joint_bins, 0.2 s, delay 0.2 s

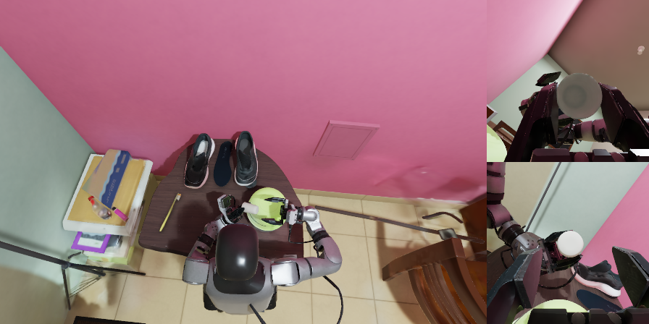R joints -26 -66 34 3 60 -51 62, 228 -91 245, 4 99 10, 84 -9 53, 69. L joints -24 14 -22 14 -82 23 -70, 247 -16 224, 15 -58 80, -66 55 51, 38. Camera -105 9 1205, 49 -1 -87, 2 -100 2

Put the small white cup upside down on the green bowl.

128 128 128 128 128 128 128 217 128 128 127 128 127 127 127 77
